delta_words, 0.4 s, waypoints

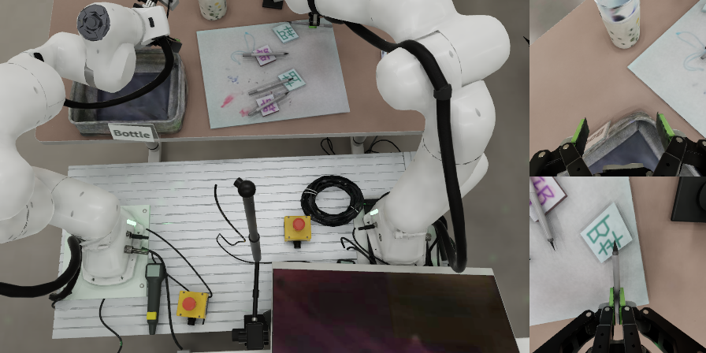R 136 1107 819, 2 100 -1, 7 0 100, 8. L -276 1026 723, 17 84 52, 86 13 -50, 88. Camera 1155, 0 95 30, 100 0 0

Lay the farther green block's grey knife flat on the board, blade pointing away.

R right 7 up 3 near 9 cw 17 tipright 1 close 8
